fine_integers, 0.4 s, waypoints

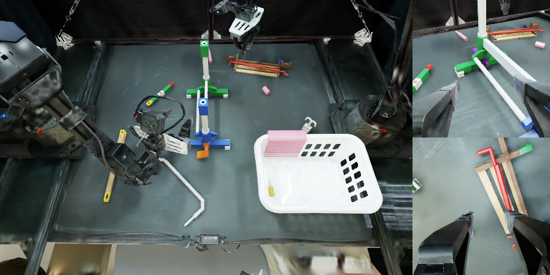R 267 -116 99, -4 1 -100, 84 -55 -4, 31. L -2 87 104, 91 -39 -13, -39 -92 4, 59. Camera -399 -5 674, 50 2 -87, 1 -100 -2
26715,-11644,9870,-27373,-14819,530,3144,-152,8652,10448,21277,-3884,18546,5915

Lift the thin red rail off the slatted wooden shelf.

27102,-17014,9733,-24979,-19315,-318,3196,-161,8640,10442,21286,-3886,18516,5916
